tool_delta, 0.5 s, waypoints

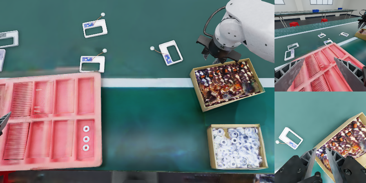R 256 735 349, 1 100 1, 86 -1 -50, 25. L -399 635 148, 36 56 75, 90 -1 -43, 83. Camera 831, 0 95 30, 100 0 0

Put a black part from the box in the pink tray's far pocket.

R502545505500499519499
